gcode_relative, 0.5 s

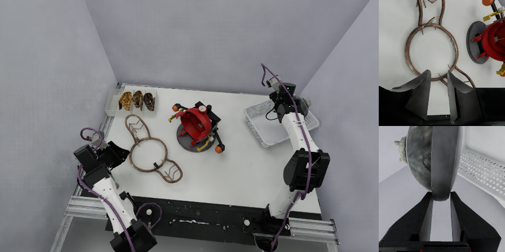R 533 -393 246, 79 -37 -48, -14 65 -75, 25. L 216 353 167, 84 -11 -52, 26 -77 58, 27. Camera -130 46 985, 53 3 -84, 9 -100 2

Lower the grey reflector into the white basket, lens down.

T1 G91 G1 X1.3 Y-2.9 Z-53.8 A-2.8 B0.0 C0.0 S0.0
T2 G91 G1 X0.0 Y0.0 Z0.0 A0.0 B0.0 C0.0 S27.9
